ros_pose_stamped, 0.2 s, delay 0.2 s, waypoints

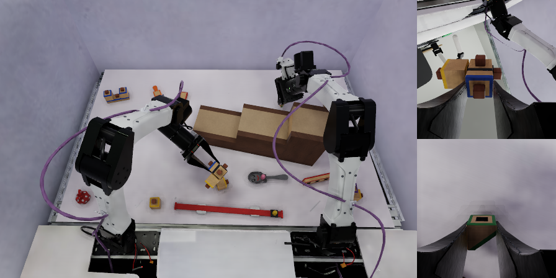R 543 -249 38, 52 21 -83, 36 -93 -1, 31. L 200 37 156, -46 -74 -48, 64 -66 39, 31. Camera -110 32 836, 51 2 -86, 1 -100 -2
right_pose: {position: {x: 0.5432, y: -0.2495, z: 0.0379}, orientation: {x: -0.941, y: -0.172, z: -0.286, w: 0.058}}
right_gripper: {position: 0.0311}
left_pose: {position: {x: 0.2000, y: 0.0370, z: 0.1565}, orientation: {x: 0.829, y: 0.233, z: -0.376, w: 0.342}}
left_gripper: {position: 0.0310}

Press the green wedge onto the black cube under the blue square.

right_pose: {position: {x: 0.5154, y: -0.1885, z: 0.1264}, orientation: {x: -0.963, y: -0.079, z: -0.227, w: 0.122}}
right_gripper: {position: 0.0000}
left_pose: {position: {x: 0.2004, y: 0.0405, z: 0.1477}, orientation: {x: 0.833, y: 0.244, z: -0.381, w: 0.318}}
left_gripper: {position: 0.0000}
